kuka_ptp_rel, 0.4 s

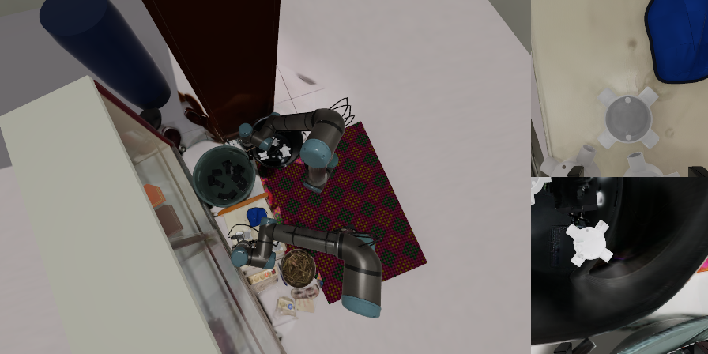R joints 43 -76 121 -133 -87 -39, 427 -494 240, 2 7 -100, 15 99 7, 87. L joints 63 -66 94 -119 -94 -112, 610 68 314, -1 -6 -100, -100 9 1, 76. Camera 450 -31 1459, -6 -21 -98, -95 30 -1

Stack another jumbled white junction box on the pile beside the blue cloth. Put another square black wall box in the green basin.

R: PTP_REL {A1 -13.40, A2 -0.15, A3 8.20, A4 -5.83, A5 -0.36, A6 -17.40}
R: GRIP(87.3)
L: PTP_REL {A1 0.03, A2 0.07, A3 -0.09, A4 0.08, A5 -0.01, A6 -0.05}
L: GRIP(76.3)
